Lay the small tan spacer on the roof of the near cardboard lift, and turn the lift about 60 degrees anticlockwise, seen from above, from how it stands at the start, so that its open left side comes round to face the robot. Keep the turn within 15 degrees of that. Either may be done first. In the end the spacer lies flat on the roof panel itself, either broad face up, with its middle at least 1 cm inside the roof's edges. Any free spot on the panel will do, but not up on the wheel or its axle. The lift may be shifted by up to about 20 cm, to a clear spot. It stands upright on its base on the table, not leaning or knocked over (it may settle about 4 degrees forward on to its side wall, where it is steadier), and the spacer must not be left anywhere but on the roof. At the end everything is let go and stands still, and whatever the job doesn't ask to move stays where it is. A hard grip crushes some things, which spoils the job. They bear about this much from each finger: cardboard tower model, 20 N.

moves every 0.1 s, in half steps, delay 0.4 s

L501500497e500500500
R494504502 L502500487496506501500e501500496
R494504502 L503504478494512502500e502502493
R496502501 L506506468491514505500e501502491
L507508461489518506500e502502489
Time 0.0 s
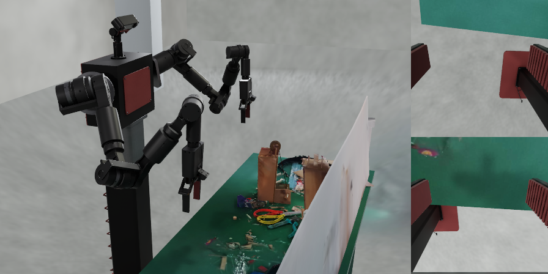C521 R486694582496600501466499406087e436661573 L549689799503600498469499405087e521663836

L508510452487522505500e502502489
L510510445483524506500e502502487
L513510440481528507500e503502484
L514512433480530505500e504502482
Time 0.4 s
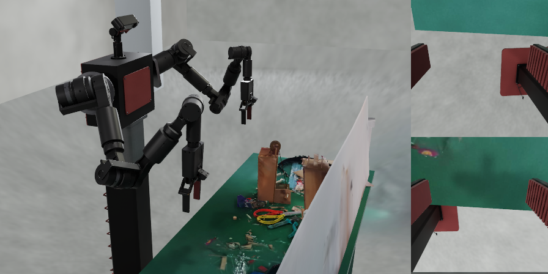C521 R486694582496600501466499406087e436661573 L550690796500600495461495408087e521663836

L516512426477530506500e504502482
L515510424474532505500e503502480
L519510421473532501500e503502480
L520510419470532500500e503502480
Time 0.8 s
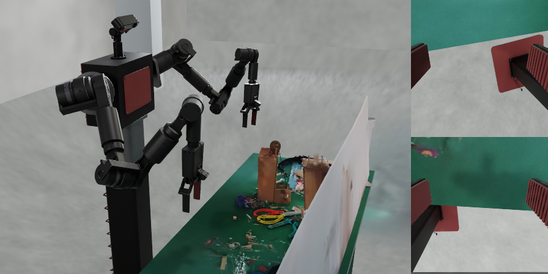C521 R486694582496600501466499406087e436661573 L554693783493598482442481421087e521663833

L522508418470532500500e503502478
L524506417467532497500e505500477
L525506415466530495500e503502478
L525508417466528493500e502502476
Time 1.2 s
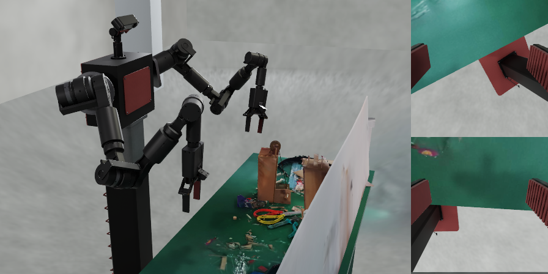C521 R486694582496600501466499406087e436661573 L558697768485593466425467443087e522664830

L528504418465526491500e502502476
L529504420466524489500e502500476
L527504422468522488500e503500478
L529504426467518486500e503500478
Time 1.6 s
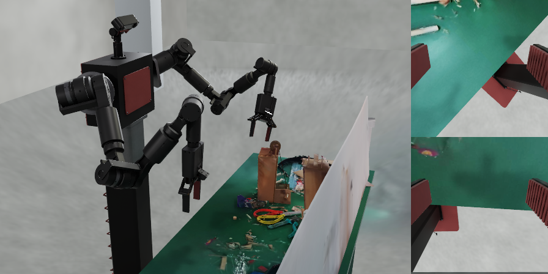C521 R486694582496600501466499406087e436661573 L563699753479585452414461468087e522664826

L530504430469516485500e501502478
L528506435471514485500e503500478
L527506439473512484500e501500478
L527508444476510485500e501500480
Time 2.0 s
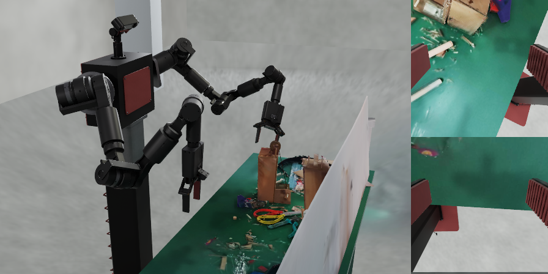C521 R486694582496600501466499406087e436661573 L570701736476572435406467497087e523664822

L524506447478508487500e501498480
L521506452480506486500e500500483
L519506459483504487500e501500485
L516506462485504488500e501500485
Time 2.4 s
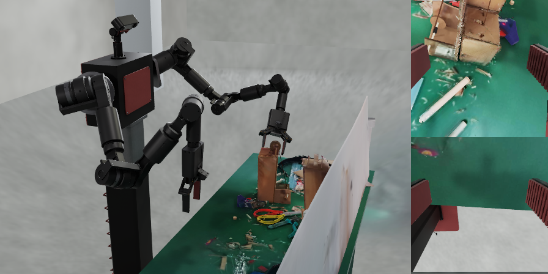C521 R486694582496600501466499406087e436661573 L576704726477563426403478511087e523665819

L514504467488504490500e502498487
L510502473491502493500e502498489
L506498481494502494500e499500492
L503496484494502496500e500500494
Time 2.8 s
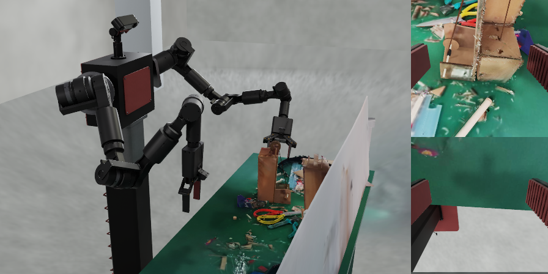C521 R486694582496600501466499406087e436661573 L581707718480555419402490517087e523665816

L500494489e501500496
L499492492
L499492492
L499494492
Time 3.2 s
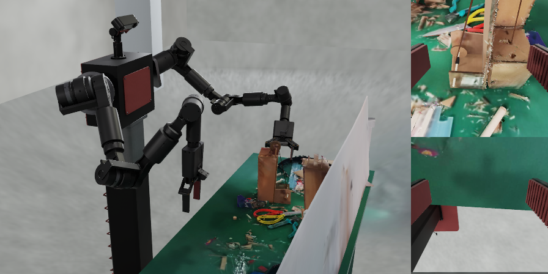C521 R486694582496600501466499406087e436661573 L583708714482552416402497519087e523664814

L498494494
L499496496
L499496496
L499498498
hold
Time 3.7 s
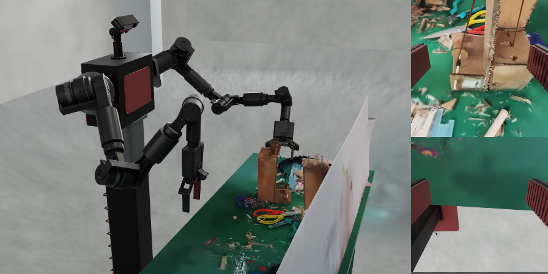C521 R486694582496600501466499406087e436661573 L583708714482551416402497520087e523664814

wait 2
R508506506502496499500e499502504
R530524523502484495500e500508513
R557546548506468492500e501518525
R577566574509454488500e503524539
R591580599511446483500e500528549
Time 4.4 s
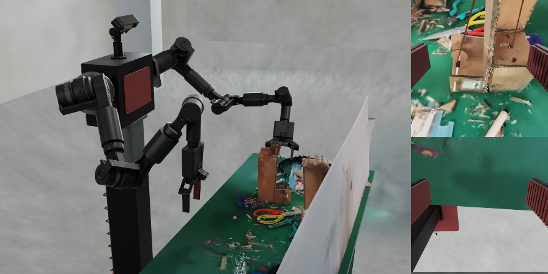C521 R486694582496600501466499406087e437661574 L583708713482551416402497520087e523664814

R597586623510440480500e499530556
R593588643509436478500e500528559
R587582656508434476500e500526559
R577574662506436475500e498524560
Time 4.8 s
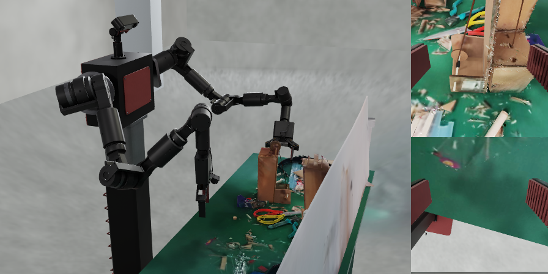C521 R500705594503600505494505400087e437665579 L583708713482551416402497520087e523664814

R560562655504444475500e496520554
R545548639505452477500e495516546
R528534607502464482500e497510533
R517518564500480489500e499506520
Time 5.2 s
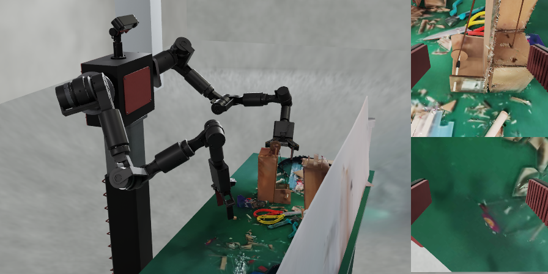C521 R522724627517597517548506412087e437671592 L583708713482551416402497520087e523664814

R505506526501492496500e499502509
R500500506
hold
hold
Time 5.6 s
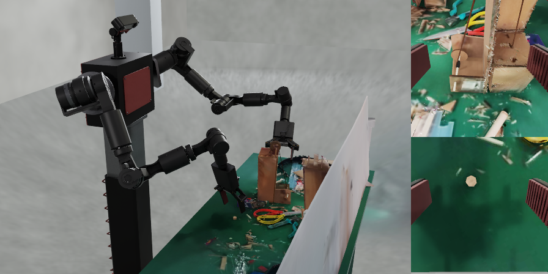C521 R528732650524594524570500429087e436673599 L583708713482551416402497520087e523664814

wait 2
R503508503501500502460 L491492499
R504516505501500502460 L482486498500498500500
R502518506500500500460 L478482497
R501512504500500500474 L483492500
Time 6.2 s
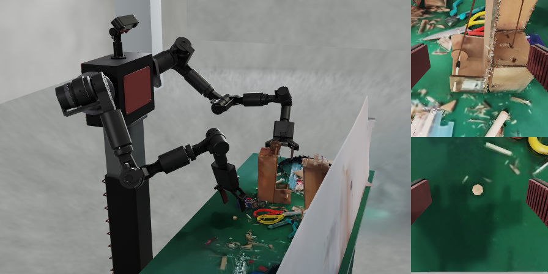C521 R528732650525594524571499429087e436673600 L583708713482551416402497520087e522665814

R499512503500500500493 L492504490500500500460
R500512500 L494514479500498500460
R498512501 L494514479500500500460
R498516501 L493512479500500500467
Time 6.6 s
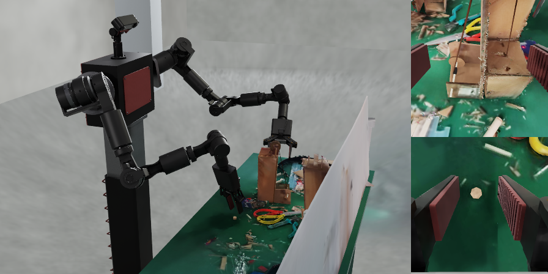C521 R530734651525594524571500429035e436674601 L580704712483550415402498519087e520667814

R500518500 L494514477500500500486
R500518500 L494514477
R498516501 L496512478
R498514501 L497512480
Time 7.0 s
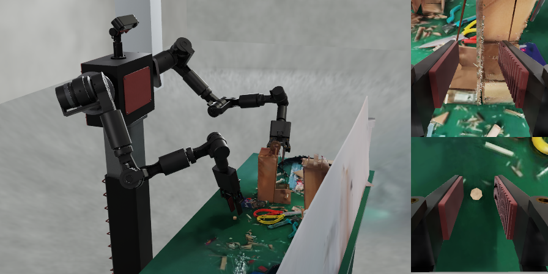C521 R530737651525594524571499429031e435674601 L579706709483550415402497518029e519668813

R498512501 L495512480
R500512500 L496512482
R500510500 L495510485
R498506501 L497506491
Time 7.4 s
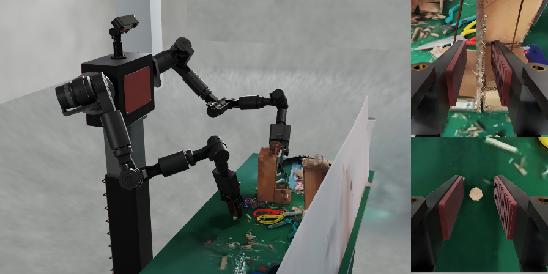C521 R530739651525594524571499429031e434675602 L578709704483550415402497518024e518668810

R498502501500500500478 L499502496500500500481
R500502500500500500478 L500500500500500500481
R500502500500500500486 L500500500500500500490
hold
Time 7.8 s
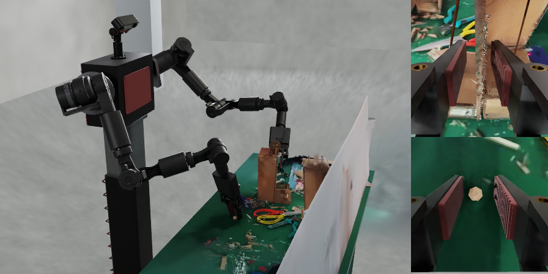C521 R530742651525594524571499429031e434675602 L577711701483550415402497518024e518668809

hold
hold
R500488500500500500505 L500490500
R500476500 L500480500
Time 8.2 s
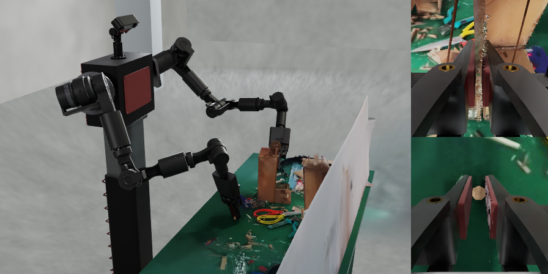C521 R530742651525594524570499429013e434675602 L577711701483550415402497518004e518668808

R500482500 L500486500
R502482499 L500486500
R501476497 L500480500
R502470499 L500476500
R502482499 L500486500
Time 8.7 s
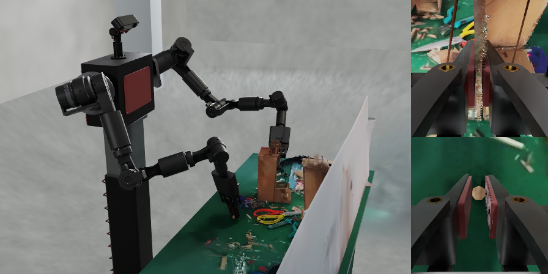C521 R529740652524594524571500430013e434675602 L577710701483550415402497518004e518668808

R502494499 L500494500
hold
hold
hold
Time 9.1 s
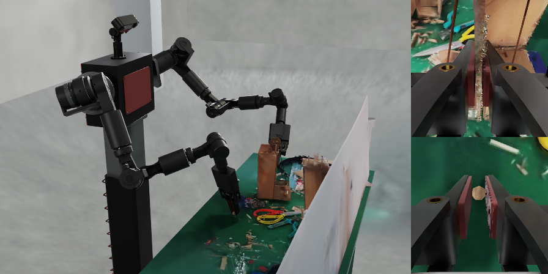C521 R529736652524594524571500430013e435674601 L577706701483550415402497518004e518668808

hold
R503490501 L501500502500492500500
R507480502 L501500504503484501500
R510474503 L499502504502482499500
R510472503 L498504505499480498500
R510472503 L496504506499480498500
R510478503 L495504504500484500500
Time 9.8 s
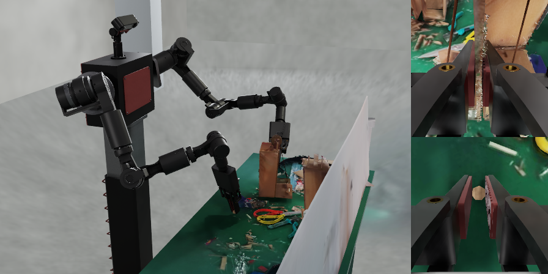C521 R529734652524594524571500430013e437673601 L577704701488550414401496512004e515671810

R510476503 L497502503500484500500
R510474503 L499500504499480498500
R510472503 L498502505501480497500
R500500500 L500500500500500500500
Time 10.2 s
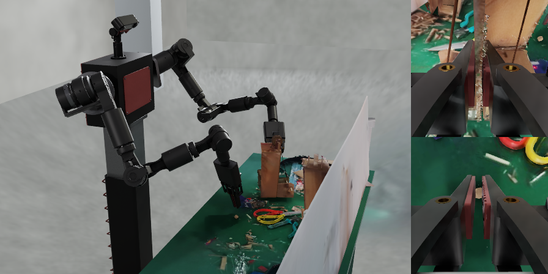C521 R531728652525594524571500430006e440671602 L577704702500550414400497498004e505677813

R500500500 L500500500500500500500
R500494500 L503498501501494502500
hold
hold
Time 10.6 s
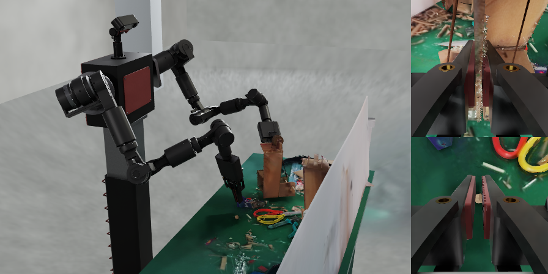C521 R533724653525594524571499430006e442670602 L577705703509551414401497488004e498681814

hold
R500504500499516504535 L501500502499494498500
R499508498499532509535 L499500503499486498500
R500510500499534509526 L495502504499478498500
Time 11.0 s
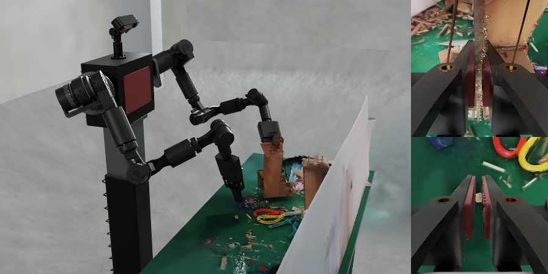C521 R532724653524594524571500430006e442670602 L578704703510551414401497487004e498681814

R500508500501534508508 L495500504499474498500
R498508501499532509500 L493502505500472500500e442516521
R498508501499532509500 L493504505500472500500e446512526
R500508500499534509500 L492506507501472497500
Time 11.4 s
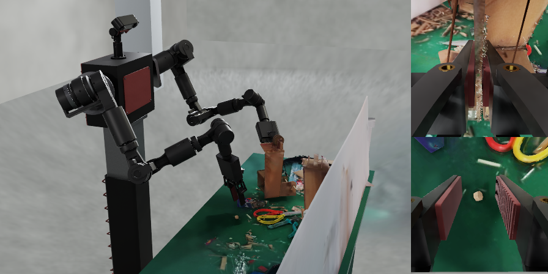C521 R532725652524595519556502417040e443670606 L578704704519550416403498477004e492683814

R500510500499536509500 L492502503501472497500
R500510500499534509500 L491502499500472500500e442506491
R498508501501534508500 L491500499500470500500e447504494
R498508501501534508500 L492504501503472497500
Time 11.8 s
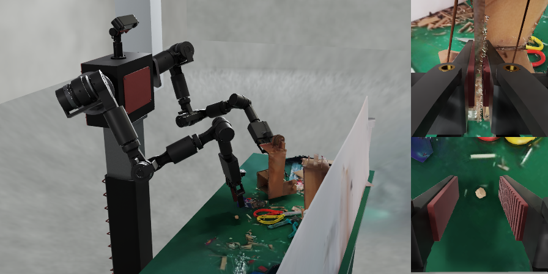C521 R532727651522597513532505405041e444670612 L578704705537550422410497456004e479686815

R498510501500534511500 L491506499501474497500
R500508500499528509500 L493510498500480500500e481500513
R501504502500522506500 L494514500501488497500e496500518
R498504501499520504500 L499516503503490497500
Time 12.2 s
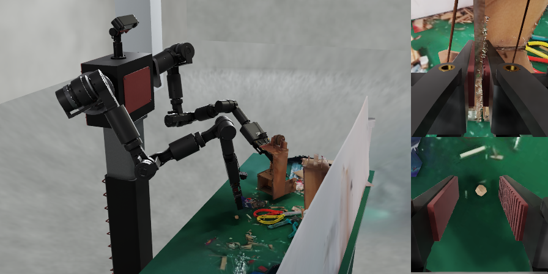C521 R532729651519598508509507401041e445670618 L577705706552550431421497439004e469687813

R498504501499514504500 L498512501502492499500
R499504503499512504500 L498508501e513500519
R500502500501514504500 L497510499500496500500e522500526
R500504500501514504500e508494497 L500512500
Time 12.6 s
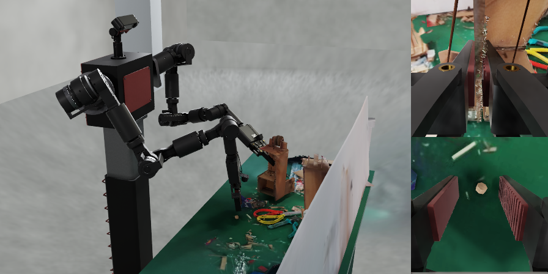C521 R532730650515599504487506401041e447668623 L576706705561550439430497428004e463687812

R500504500499514504500e509492495 L500510500503498497500
R500502500499512503500 L501508502
R500502500499512503500 L500508500e532498531
R497504499499514504500 L500506500e546498541
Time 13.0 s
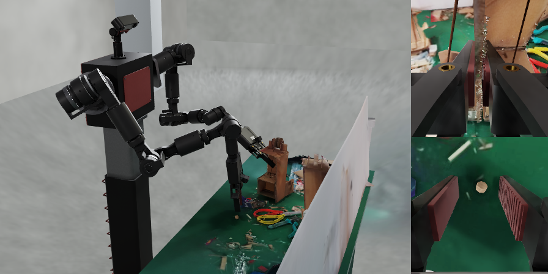C521 R532731651512599504476506403041e449667626 L575708705564550441434496425004e464687815

R500504500499514504500 L503506503
R500504500501512502500 L503506501
R500502500501510502500e507494495 L501506502e532496525
R498502501499508503500e507492491 L501504502e541492532
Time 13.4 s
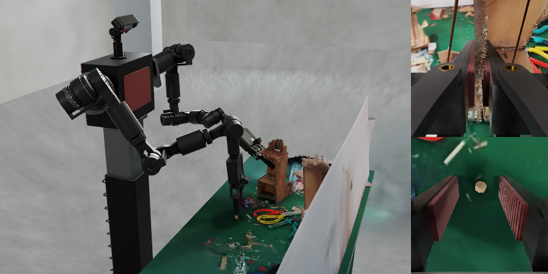C521 R532732650509600502465505406041e450666626 L575710705565549442434497425004e467687818

R499504498499510504500
R500504500499516504500
R500504500499518504500 Le532492518
R500504500499516504500 Le538490524
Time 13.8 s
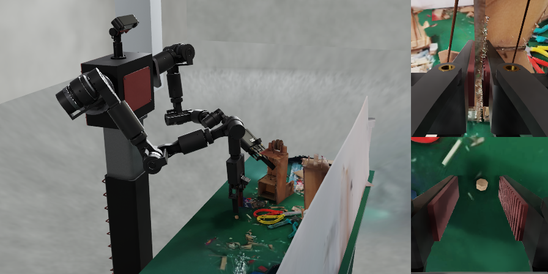C521 R532732650507600501457504410041e451664627 L575710705565549442434498425004e472686822

R500504500499518504500
R498504501501518504500
R498504501502518506500e511488496
R500504500500518506500e515486495 Le535490520
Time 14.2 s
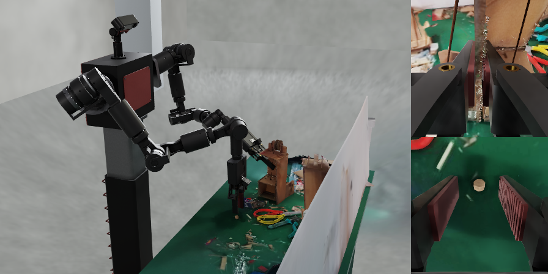C521 R531734649504600500446502416041e453663628 L575710705565549442434498425004e476685825

R502502499499508503500 Le532490518
hold
hold
hold
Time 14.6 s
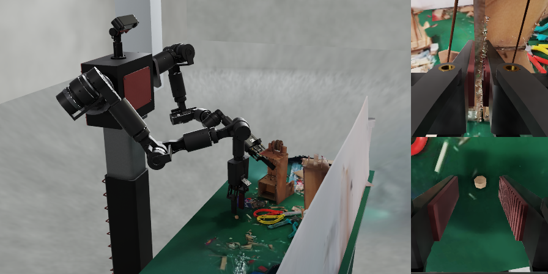C521 R531734650501600501435501424041e455661629 L575710705565549442434498425004e478685826

R497512499500490500487
R497524499500480500487
R499514498500488500491
R499516498
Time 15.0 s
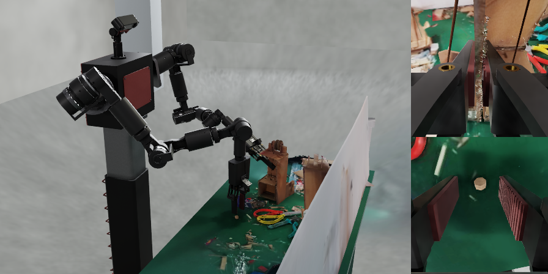C521 R531734650500600500434500425041e456660629 L575710705565549442434498425004e481684828

R500522500
R498518501
R498516501
R500516500e498502488
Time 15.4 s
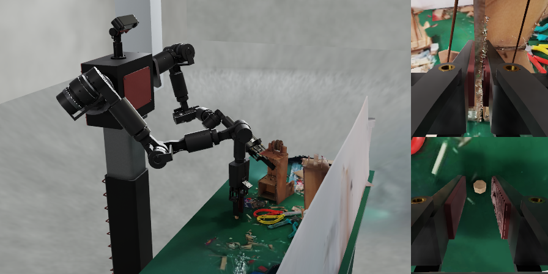C521 R532737650500600500440500420026e455660628 L575710705565549442434498425004e481684828

R498510501e499502485
R499506498
R501508497
R499506498500500500483
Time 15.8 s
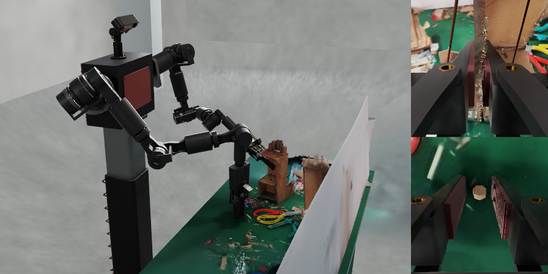C521 R531741650500600501440501420026e455661628 L575710705565549442434498425004e482684828

R500502500500500500483
R500500500500500500488
hold
hold
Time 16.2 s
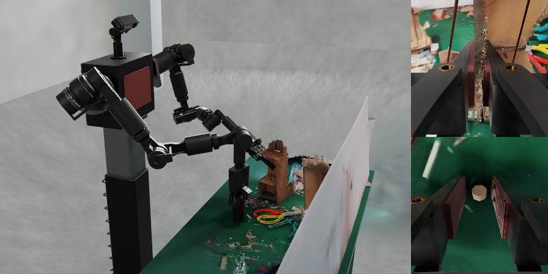C521 R531743650500600500440500420021e455661627 L575710705565549442434498425004e482684828

hold
R500488500500500500505
R500476500
R500484500
R500482500
R500476500
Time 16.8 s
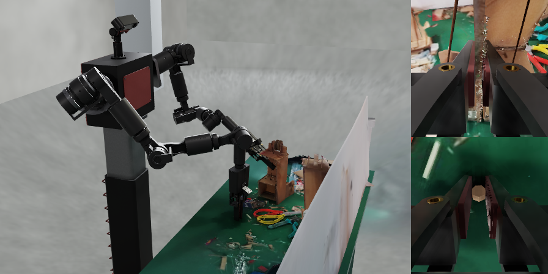C521 R531742650500600500440500420013e455661627 L575710705565549442434498425004e482684828

R502472499
R502482499
R502494499
hold
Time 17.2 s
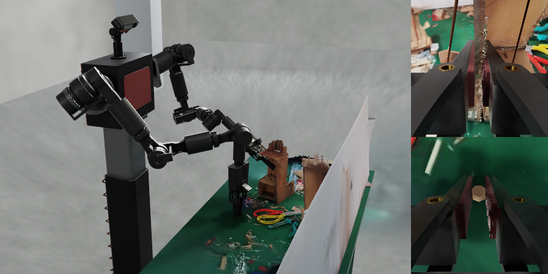C521 R531738650500600500441500420013e455661626 L575710705565549442434498425004e482684828

hold
R509498501501496497500e498502494
R531490504504488488500e497504484
R560480506507476478500e496506472
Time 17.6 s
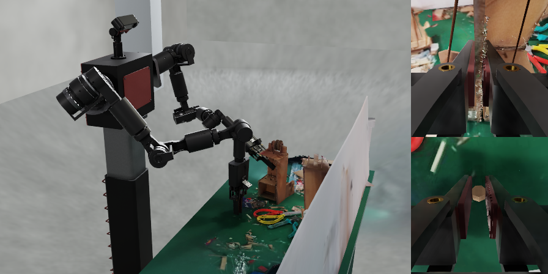C521 R531736650500600500441500419013e456660625 L575710705565549442434498425004e482684828

R582466509510466469500e496506459
R598450514511458458500e493506445
R605430522508450452500e492504437
R599412533507444449500e491500433
R588398543504444446500e488500430
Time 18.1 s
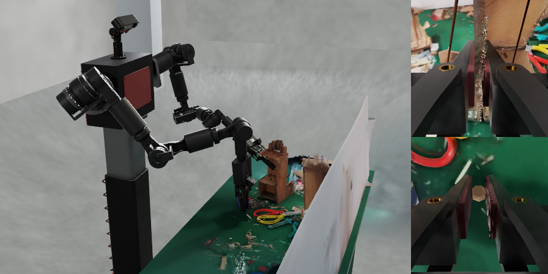C521 R543731652515599507456513411013e456660620 L575710705565549442434498425004e482684828

R569388550501444444500e485496427
R546382558499444443500e485494427
R523382560499448445500e481492428
R503392561498452452500e482490436
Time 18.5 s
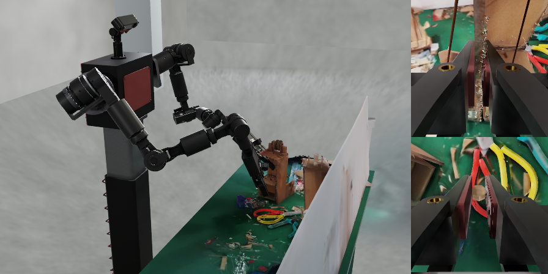C521 R564712660545586524504525403013e454661607 L575710705565549442434498425004e482684828

R489406553498460458500e485488446
R482422545499468467500e486490454
R482444532500478477500e490492467
R488468519499488485500e493494479
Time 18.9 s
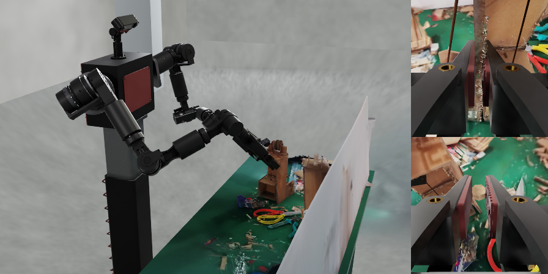C521 R570687673562565545550512414013e450660594 L575710705565549442434498425004e482684828

R494490506500496494500e497498491
hold
hold
hold
